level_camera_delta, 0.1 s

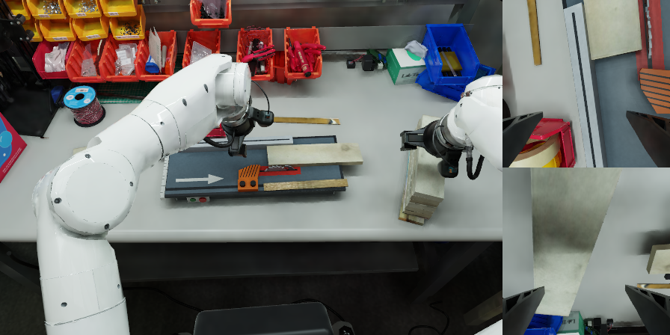R 370 715 552, 5 89 45, -100 2 7, 80. L -51 751 626, 8 93 35, -12 36 -93, 81. Camera 874, -3 82 57, 100 4 0

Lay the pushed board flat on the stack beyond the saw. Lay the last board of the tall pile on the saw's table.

R484501504501488501501 L469499495501508505499
